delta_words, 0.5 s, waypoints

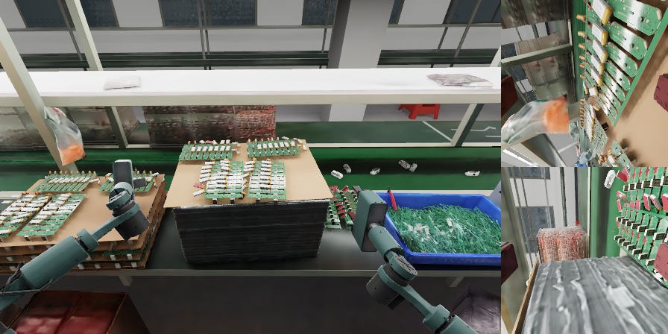R 326 525 571, 3 22 97, -1 98 -22, 85. L -420 483 642, -40 41 82, 1 90 -44, 85. Base. Camera 715, -1 56 83, 100 1 0

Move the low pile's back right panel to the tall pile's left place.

R right 0 open 1 L left 8 down 12 away 2 tipaway 0 open 1 B500500501
